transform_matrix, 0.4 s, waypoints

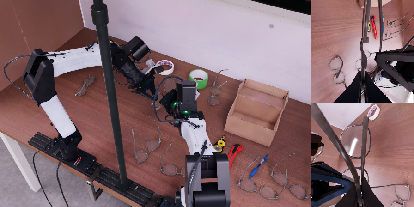R 270 -17 230, 55 69 -47, 11 -62 -78, 5. L 260 29 227, 11 -66 -74, -25 -74 62, 4. Camera -430 -374 1021, 60 35 -72, 50 -87 0
right matrix: 0.828 0.110 0.549 0.270 -0.374 -0.621 0.689 -0.017 0.417 -0.776 -0.473 0.230; gripper: 0.005
left matrix: 0.962 -0.250 0.114 0.260 -0.114 -0.741 -0.662 0.029 0.250 0.624 -0.740 0.227; gripper: 0.004

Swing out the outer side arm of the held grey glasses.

right matrix: 0.624 0.167 0.764 0.279 -0.532 -0.625 0.571 -0.037 0.573 -0.763 -0.301 0.245; gripper: 0.000
left matrix: 0.983 0.131 0.129 0.284 0.183 -0.786 -0.591 0.018 0.024 0.605 -0.796 0.232; gripper: 0.000
